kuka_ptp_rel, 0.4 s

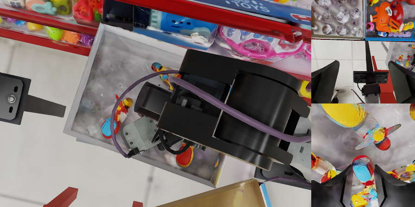R joints 81 136 34 25 -5 -49, 50 -66 45, -6 23 -97, 76 64 11, 37. L joints 12 86 109 -87 5 9, 276 360 538, 45 1 -89, 3 -100 1, 87. Camera -5 5 948, 7 -2 -100, 22 -98 4

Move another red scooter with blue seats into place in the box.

R: PTP_REL {A1 0.10, A2 -10.26, A3 -1.90, A4 -8.75, A5 -0.22, A6 -1.22}
R: GRIP(0.0)
